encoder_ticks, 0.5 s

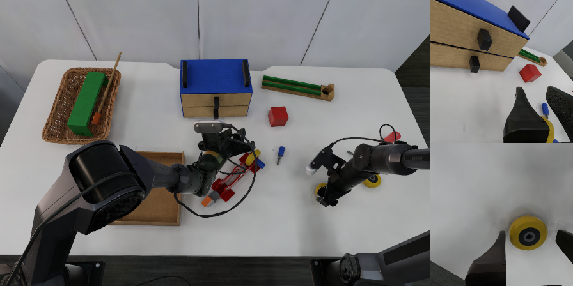R joints -12 99 -33 -2 25 -54, 223 -351 29, 0 1 -100, 70 -71 0, 76. L joints -55 127 -59 -30 -45 -17, 369 -78 110, 79 -49 -37, -27 -82 50, 36. Camera 0 10 733, 47 -4 -88, -2 -100 3
1915,3178,1677,2020,2328,1429,76,1425,3492,1373,1703,1532,1849,36

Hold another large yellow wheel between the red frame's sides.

1914,3215,1682,2011,2293,1435,76,1425,3492,1373,1703,1532,1849,36
